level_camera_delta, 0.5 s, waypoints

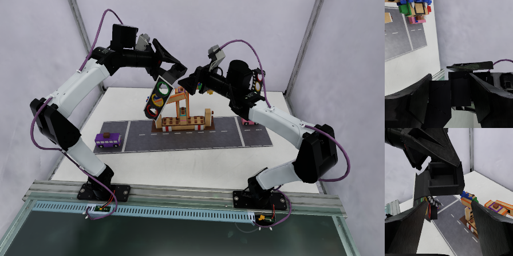R -23 429 712, -82 -16 55, 53 16 83, 69. L -74 410 756, 78 34 52, 45 -89 -10, 58. Camera 819, -1 69 73, 100 1 0

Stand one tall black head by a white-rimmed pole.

R507477497505496506501 L500498501501501500459
